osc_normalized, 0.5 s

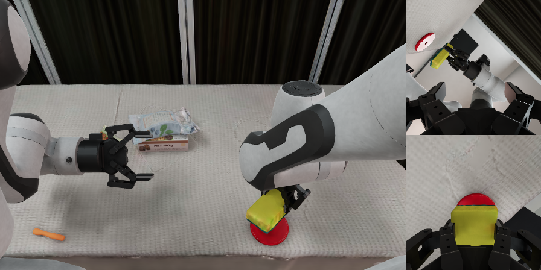R 298 -186 94, -14 -1 -99, -65 -76 10, 47. L 350 110 191, 4 -100 0, 70 3 72, 85. Camera -112 -25 837, 63 2 -77, 3 -100 0

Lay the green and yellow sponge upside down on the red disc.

[-0.004, -0.010, -0.149, 0.003, 0.008, 0.000, 0.83, 0.001, 0.003, 0.000, 0.000, 0.000, 0.000, -1.00]
